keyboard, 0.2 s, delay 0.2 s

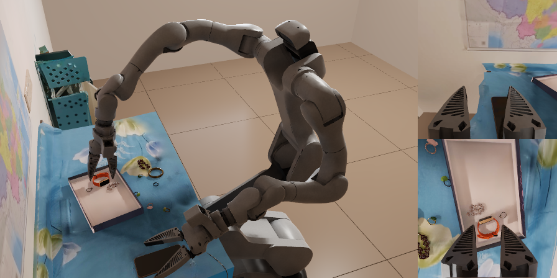R -423 1028 1245, -18 98 -7, -90 -19 -38, 75. L -164 965 785, -87 38 -31, -33 0 94, 119. Base. Camera 1060, 0 56 83, 100 0 0

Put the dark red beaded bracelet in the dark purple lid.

R> d5 r25 w5 x11
